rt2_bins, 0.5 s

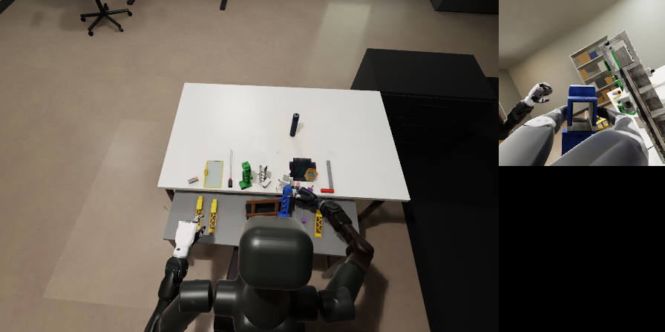R 507 -115 105, 1 96 29, 88 13 -46, 30, tips -10 84 173, -11 133 186, -17 88 124, -37 96 123, -56 103 119. L 308 263 163, 72 -44 -53, 63 10 77, 44, tips -11 89 166, -12 155 169, 6 108 114, 22 106 114, 43 109 112. Camera -90 49 1281, 53 3 -85, 6 -100 1

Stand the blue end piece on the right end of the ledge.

0 125 128 121 129 131 129 255 128 128 128 128 128 128 128 128 128 128 128 128 128 128 128 128 128 128 128 128 128 129 128 128 128 128 128 128 128 128 128 128 128 128 128 128 128
